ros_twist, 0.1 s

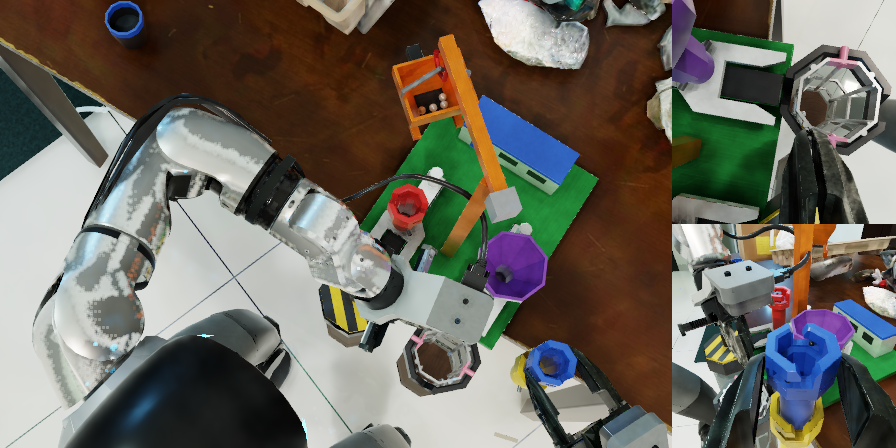R 262 -176 167, 32 94 -9, 95 -32 -2, 40. L 235 -61 61, 18 -56 -81, -95 -31 1, 0. Camera 82 -61 987, 18 16 -97, 66 -75 0

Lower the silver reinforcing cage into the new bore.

right_twist: {linear: {x: 0.000, y: 0.000, z: 0.000}, angular: {x: 0.00, y: 0.00, z: 0.00}}
right_gripper: {position: 0.000}
left_twist: {linear: {x: -0.022, y: 0.024, z: -0.035}, angular: {x: 0.00, y: 0.00, z: 0.00}}
left_gripper: {position: 0.000}
